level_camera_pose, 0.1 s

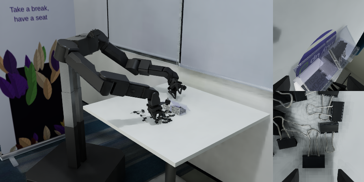R 118 770 1613, 13 99 5, 34 1 -94, 39. L 293 744 1950, 13 56 -82, 50 -75 -44, 60. Camera 802, 0 34 94, 100 0 0
R530692653513599505534501406039 L573686738513556418550425456060

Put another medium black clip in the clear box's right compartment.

R530693654513599504535499406040 L573686738513556418550425456061
